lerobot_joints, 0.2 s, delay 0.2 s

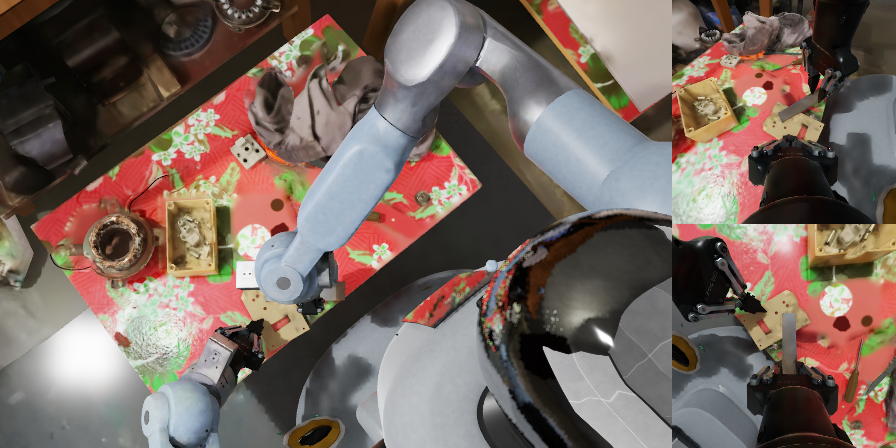R joints 11 89 -93 88 138 -37 55, 250 56 31, -7 -10 -99, 78 -63 1, 26. L joints 79 -47 -12 -100 5 17 43, 275 166 17, 22 -53 -82, -93 -37 -1, 0. Camera 113 129 1287, 17 -13 -98, -62 -78 0
{"right_j1.pos": 10.8, "right_j2.pos": 89.0, "right_j3.pos": -93.3, "right_j4.pos": 88.3, "right_j5.pos": 138.4, "right_j6.pos": -37.3, "right_j7.pos": 55.3, "right_grip.pos": 25, "left_j1.pos": 79.3, "left_j2.pos": -47.1, "left_j3.pos": -12.1, "left_j4.pos": -100.5, "left_j5.pos": 4.9, "left_j6.pos": 16.6, "left_j7.pos": 42.7, "left_grip.pos": 0}

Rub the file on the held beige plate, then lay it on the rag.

{"right_j1.pos": 12.5, "right_j2.pos": 89.0, "right_j3.pos": -92.2, "right_j4.pos": 89.7, "right_j5.pos": 140.6, "right_j6.pos": -37.5, "right_j7.pos": 56.6, "right_grip.pos": 0, "left_j1.pos": 80.2, "left_j2.pos": -46.3, "left_j3.pos": -12.9, "left_j4.pos": -102.6, "left_j5.pos": 4.4, "left_j6.pos": 18.2, "left_j7.pos": 42.9, "left_grip.pos": 0}
